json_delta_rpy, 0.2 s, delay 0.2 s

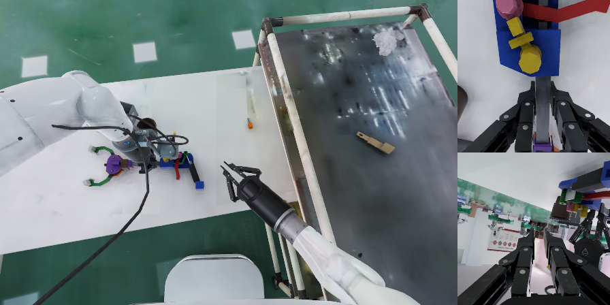R 316 -27 142, 68 57 -45, -71 68 -21, 11. L 352 221 38, 0 0 -100, -100 -1 0, 16. Camera 138 0 809, 32 -6 -95, -2 -100 5

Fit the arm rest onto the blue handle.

{"left": {"position": {"x": -0.8, "y": -0.2, "z": 0.0}, "rotation": {"roll": -0.1, "pitch": 0.0, "yaw": -0.1}, "grip": 0.00}}
